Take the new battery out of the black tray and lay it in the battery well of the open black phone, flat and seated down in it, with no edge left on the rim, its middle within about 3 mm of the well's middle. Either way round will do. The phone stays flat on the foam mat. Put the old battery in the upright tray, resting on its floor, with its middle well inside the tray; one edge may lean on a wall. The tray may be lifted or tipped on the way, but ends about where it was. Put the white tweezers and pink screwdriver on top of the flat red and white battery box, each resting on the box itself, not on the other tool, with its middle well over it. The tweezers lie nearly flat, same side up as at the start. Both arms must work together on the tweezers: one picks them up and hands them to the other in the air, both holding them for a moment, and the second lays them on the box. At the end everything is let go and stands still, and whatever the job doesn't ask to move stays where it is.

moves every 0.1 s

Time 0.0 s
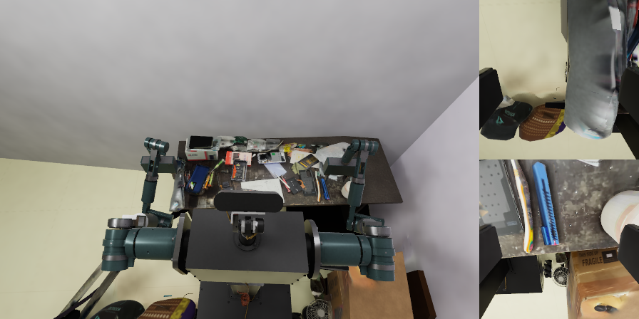C558 R619788394502600498600498493080e623772332 L405792400500600496600500499080e399774338

R493500502500498501460 L507500502502500500486
R485502503501495502460 L512500504504500501486
R469503507502489504464 L529501507508501500495
R456504510502485505479 L543502510511501500500
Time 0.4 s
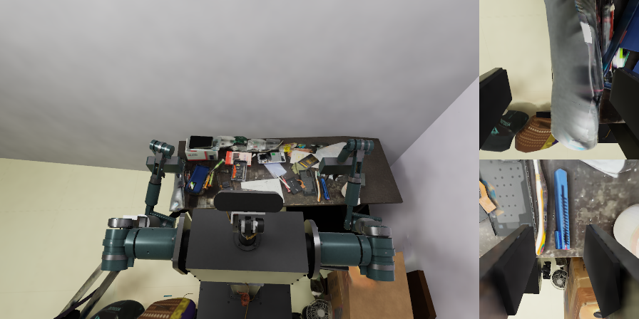C558 R611789396499600500600501503029e620772333 L415792403500600506600500498068e403776336

R445504512503482507492 L554503512513501500500
R440504513504480508500 L559503513515502500500
R438504514504480507500 L561503513516502500500
R438504514504480507500 L560504512516502500500
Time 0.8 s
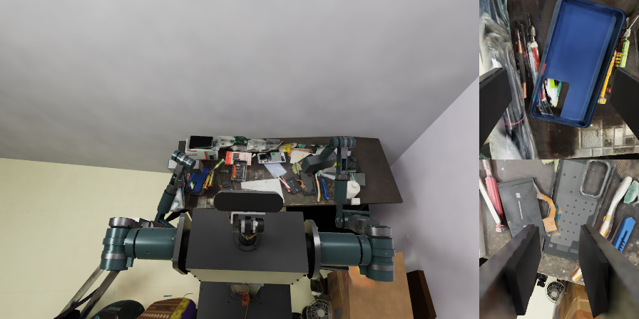C558 R588790404488599505594509532025e611771336 L440793408503596529600499496068e411779329

R437504513503479508500 L561505511517502501500
R438504512503479508500e482493510 L561506510519502501500
R438504513504480507500e482492510 L561507509521503500500e495507484
R439505513504480507500 L560508507522503500500e493506485
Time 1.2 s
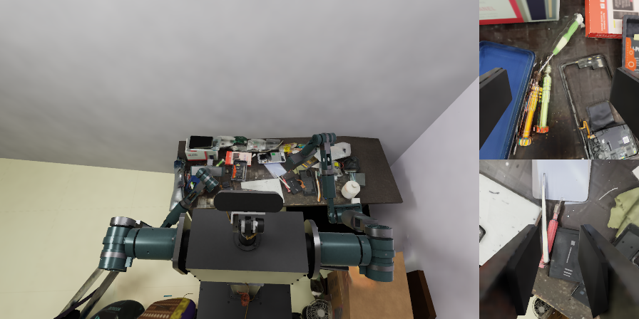C558 R563792411476597506579515560025e602768340 L468793413506582557600497493068e414782322

R438505513503479508500 L558509507524503501500
R439506513503479507500 L561510506525504501500
R439507513504479507500 L554510504523503501500
R439508513504479508500 L548509503521502501500e516503481
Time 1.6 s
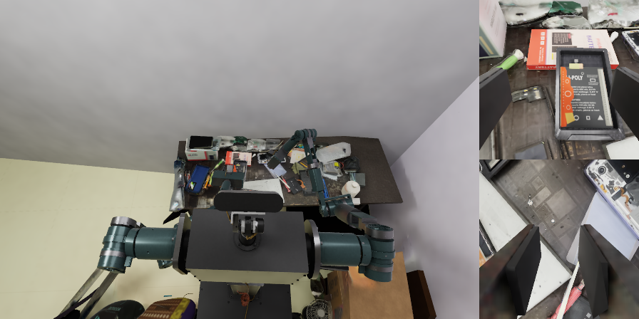C558 R538795419465594503554518582025e593762346 L492796415510556582599499489068e414784316

R439509513503479508500 L530513502513502501500e516503480
R439510513503479508500 L515520499505501500500
R441509513503480507500 L503515501
R443509512503480507500 L500511501
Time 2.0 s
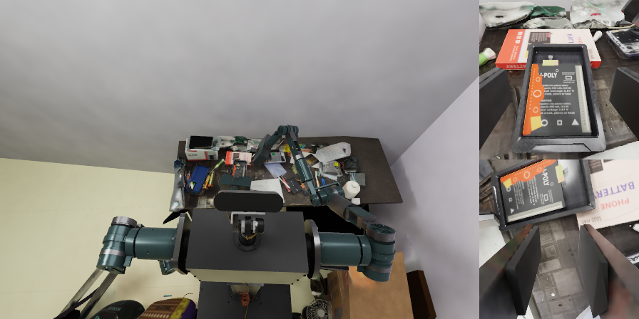C558 R517798426456590497528517594025e584753353 L498802415511550586599499487068e418785310

R454512507502486505500e481468518 L499508501e506501488
R466515502501492503500e486474513 L498507500e507501485
R480516499501495501500 L498507499
R487513497 L499505500
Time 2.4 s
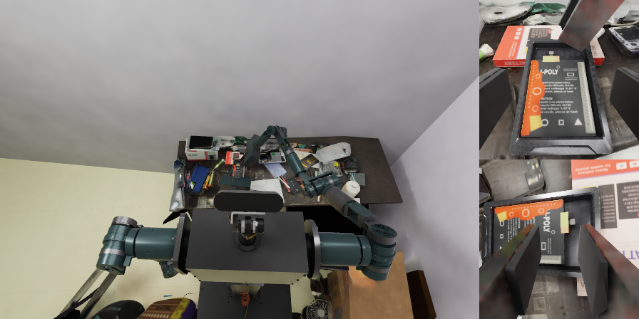C558 R502805429452588493512515598025e577742359 L498805415511549586599499488068e420785307

R492508497 L498502501
R496503497
R499501498
R499501498
R498501498
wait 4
R501503500 L504502500496500501500
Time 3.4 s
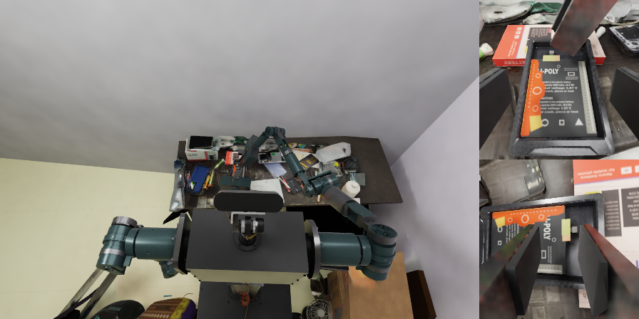C558 R501806429452588493512515598025e576741359 L498806415510551586599500488068e420785307

R502506500 L508504500491501502500
R502509499 L504505501494500501500
R502510499500499499500 L498507502
R501509500e502494504 L496508501
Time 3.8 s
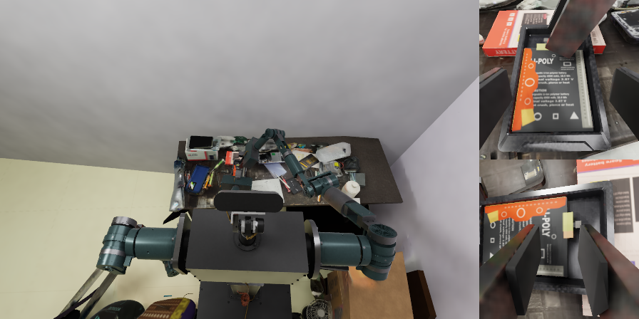C558 R501809428453588492512515598025e576742358 L500808415510556582599500488068e423785308

R500506500e503495504 L496506501
R501503501 L498503500
hold
hold
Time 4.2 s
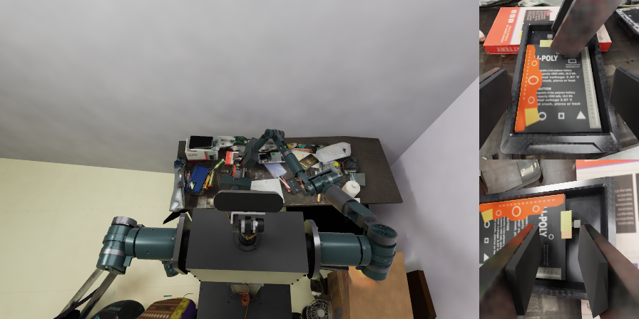C558 R501811428453588492511515598025e576740359 L498809415510556582599501488068e422785308

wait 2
R501500499 L500502500
L500503501
L500504501
R501501499 L500504500
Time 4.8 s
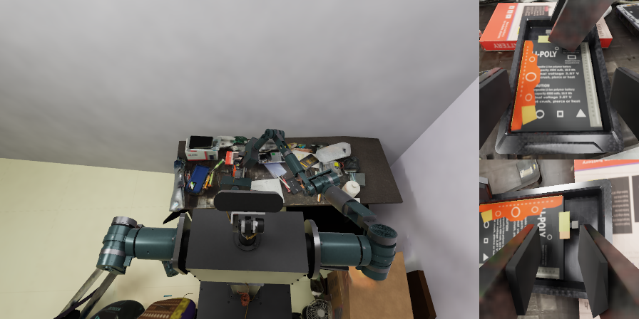C558 R501810429453588493511514598025e577740359 L499811415510556582599500488068e422785308

R501501499 L499507498
R501500499 L498511497
Re504497503 L498507498
Re503496503 L499503499
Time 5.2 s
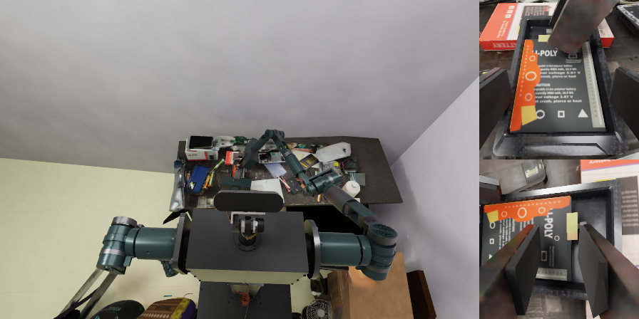C558 R501810428453588492511515598025e578741359 L499811416510555583599501487068e421785308

R503501500 L500502499
hold
L499502499
hold
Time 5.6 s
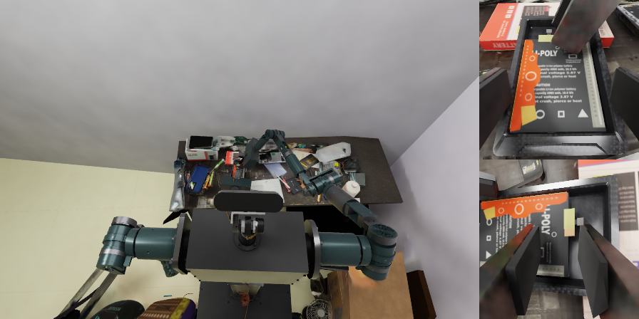C558 R501811428453588492511514598025e578741359 L499811416510555583599501487068e421785308

hold
hold
hold
hold
R500502500500500499500
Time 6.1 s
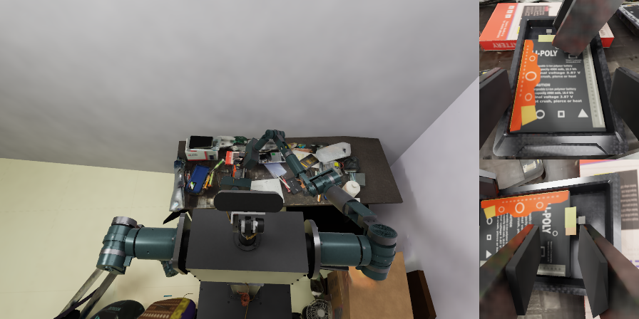C558 R501811428453588492511515598025e578741359 L499811416511555583599500487068e421785308

R499505500499500498500
R499503498
R499500495
R500501495
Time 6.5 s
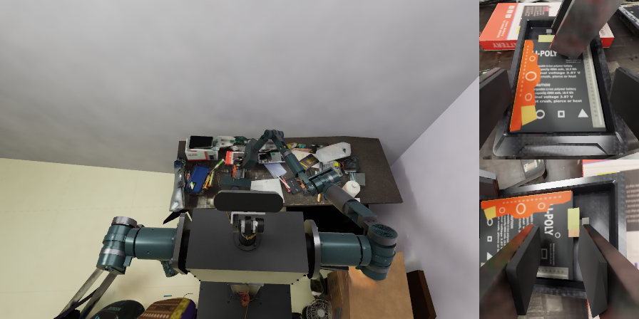C558 R501811427454589492511515598025e577740359 L499811416511555583599500487068e421785308

R500502495
R500501496
R500501496
R499501498e506501501
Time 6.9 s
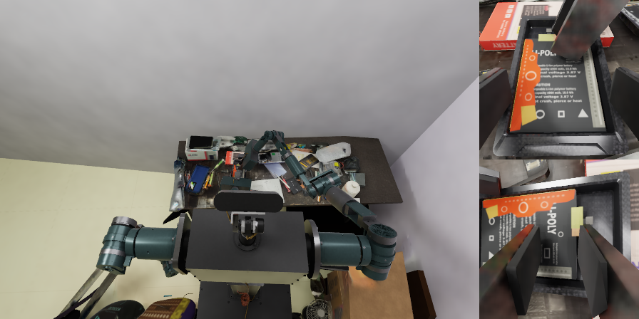C558 R501811426454589493512514598025e578743358 L499811416511555583599501487068e421785308

R500501499e505499502
hold
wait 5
R499499499
R499498498
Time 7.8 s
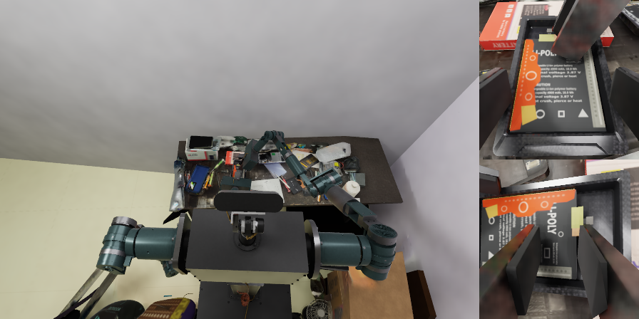C558 R501811426454589493512514598025e580742359 L499811416511555583599501487068e421785308

R500498498
R500497499
R500496499
R500496498
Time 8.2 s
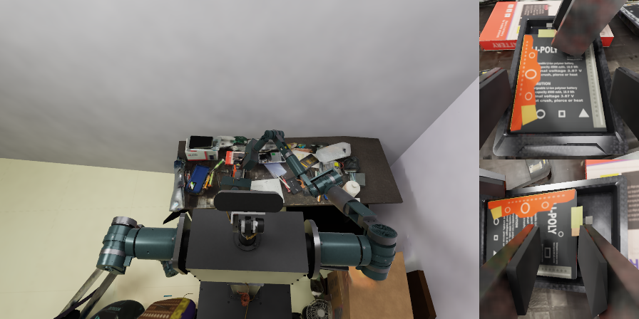C558 R501810426454589493512514598025e580742359 L499811416511555583599501487068e421785308

R500495498
R500495498
R500494498e507499503
R500494498e508498503
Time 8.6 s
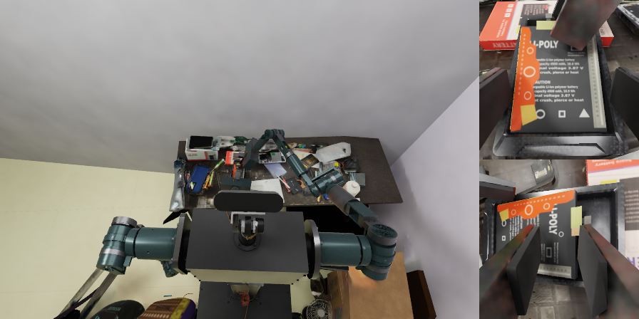C558 R501808426454589493512514598025e582743359 L499811416511555583599501487068e421785308

R501494498
R499494497
R499495498
R500496498
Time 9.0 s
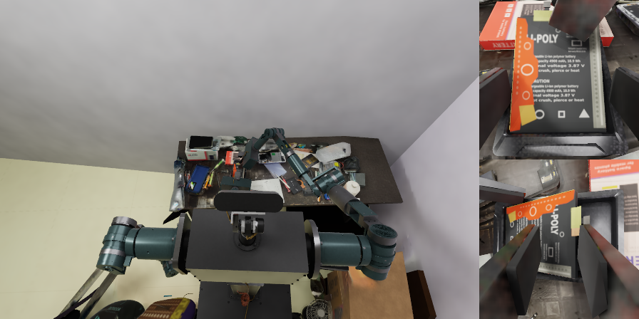C558 R501805425454589493512514598025e583742360 L499811416511555583599501487068e421785308

R500498498
hold
hold
hold
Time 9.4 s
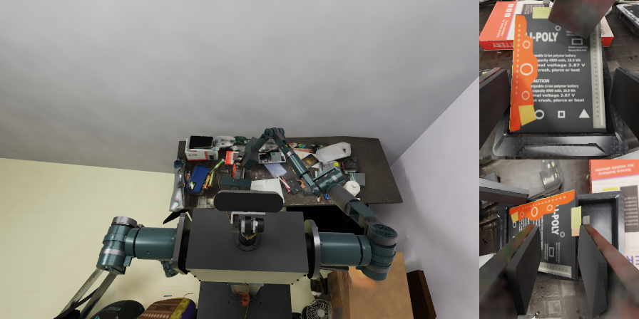C558 R501804424454589493512514598025e583743360 L499811416511555583599501487068e421785308

L500501500500500499484
L500501499500500499484
L499502499500500500491
L500502499499500500491
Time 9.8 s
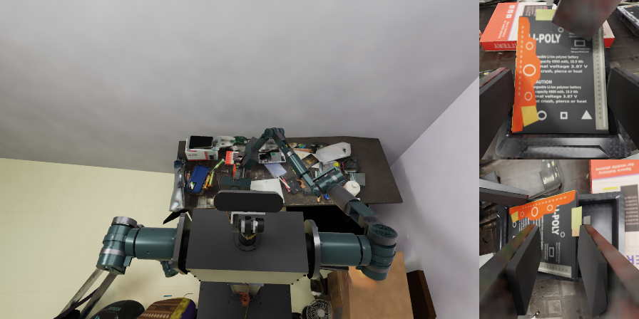C558 R501805424455589493512514598025e583743360 L498811416511554583599501487062e420785308

L500502499499500500491
hold
hold
R503496504
R507491508
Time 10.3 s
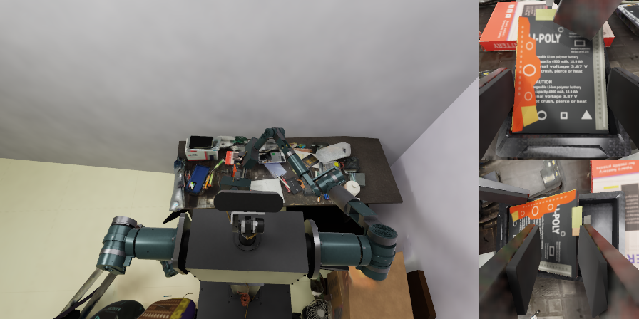C558 R502804424455589492511515598025e584743360 L498811416511554583599501487062e420785308

R520483506
R531475502
R546481493 L501496501
R555487485 L502492503
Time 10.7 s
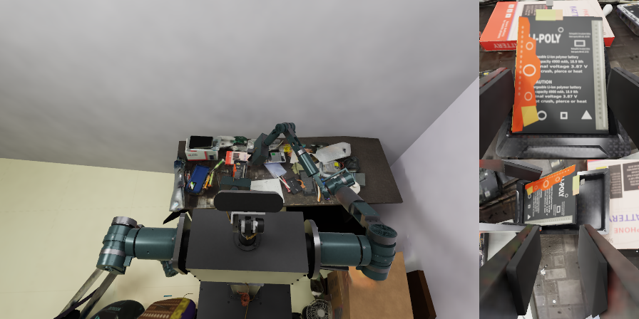C558 R516795422454588491511515598025e596747358 L498811416511555583599501487062e421785308

R561497481501503499500 L502482503
R560501479501506498500 L502473503
R560508475500517493500 L507476492499513500490
R558511474501527489500 L514479482498526500490
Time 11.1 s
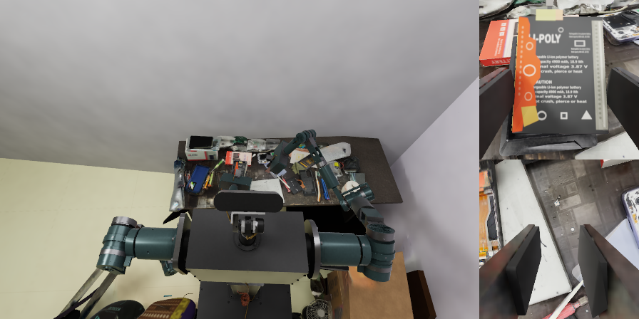C558 R537795413458590497525515596025e615758350 L501804414517557580598501478062e420785309

R555515472501534486500 L517484471498538500490
R554518471501540484500 L520485465497546500490e437494521
R542519476501534487500e514519470 L518491464497548501490e438484537
R532520481501526490500e506515475 L520493466497547500490
